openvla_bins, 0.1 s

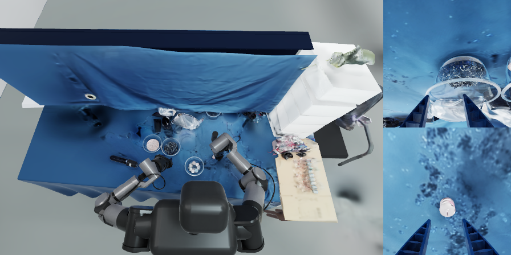R 164 197 1321, 0 39 92, 32 87 -37, 39. L -160 203 1270, 23 -7 97, -90 -40 18, 40. Camera 1363, 0 -38 -92

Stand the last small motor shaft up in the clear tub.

128 129 130 128 128 128 101 128 128 128 128 128 128 101
